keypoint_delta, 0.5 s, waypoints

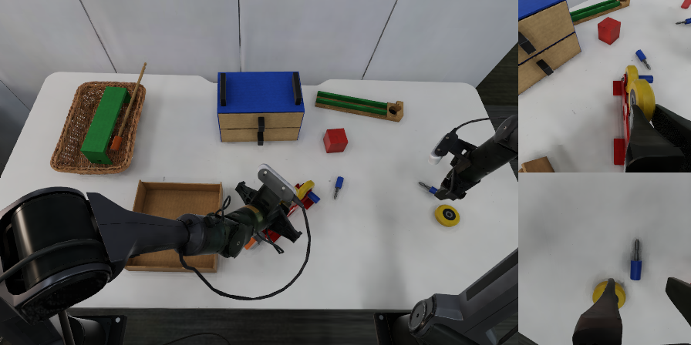R 493 672 334, -4 100 1, 66 2 75, 65. L 74 630 266, 52 65 55, 73 0 -69, 17. Camera 733, 3 88 47, 100 -3 0

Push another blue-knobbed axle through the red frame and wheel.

R504504502507501502500500496 L500500500487500512513500488
